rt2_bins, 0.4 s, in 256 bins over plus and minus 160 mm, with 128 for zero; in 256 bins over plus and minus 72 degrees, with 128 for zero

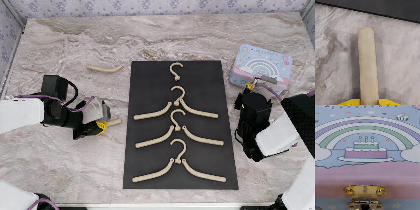R 375 -299 52, 88 -38 -29, -39 -92 2, 17. L 275 189 15, 13 -62 -77, -98 -21 1, 11. Camera 1 -1 704, 44 2 -90, 0 -100 -2

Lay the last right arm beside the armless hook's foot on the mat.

0 128 128 128 128 128 128 248 138 122 148 128 121 127 255
